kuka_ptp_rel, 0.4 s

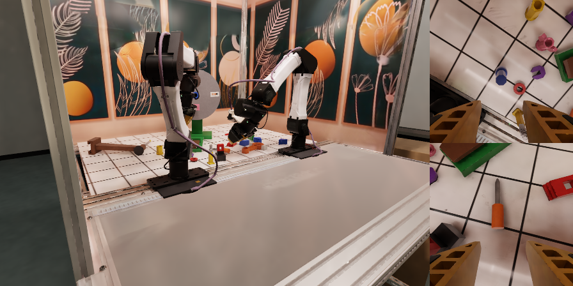R joints 88 88 47 -34 37 66, 118 -23 66, 61 16 -77, 26 -96 1, 47. L joints -41 62 55 -79 -14 -75, 147 229 151, 21 14 -97, 55 -84 0, 42. Camera -667 608 328, 80 -54 -26, -55 -83 0

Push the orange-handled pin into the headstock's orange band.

R: PTP_REL {A1 -1.42, A2 1.59, A3 -0.89, A4 3.53, A5 -0.39, A6 -1.70}
R: GRIP(46.5)
L: GRIP(42.4)
